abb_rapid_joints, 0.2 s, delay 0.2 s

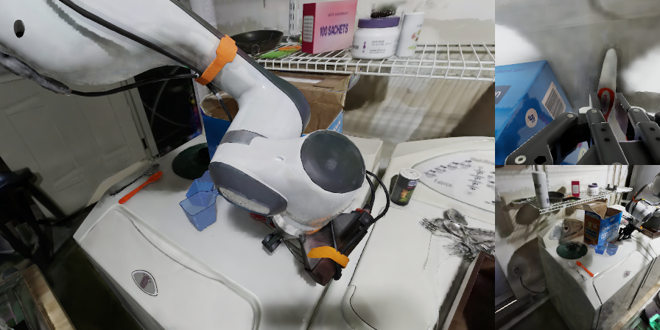R joints -15 22 -26 -118 52 127 -157, 509 -295 19, 34 37 -86, -94 20 -28, 16. Camera 189 -485 453, 63 55 -55, 62 -78 -8
MoveAbsJ [-14.8,22.2,-25.9,-118.1,52.1,127.5,-156.6], vmax, fine, tool0;
g_MoveTo 15.8;

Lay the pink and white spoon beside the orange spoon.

MoveAbsJ [-12.2,2.8,-30.2,-127.8,38.1,127.6,-139.2], vmax, fine, tool0;
g_MoveTo 0.2;
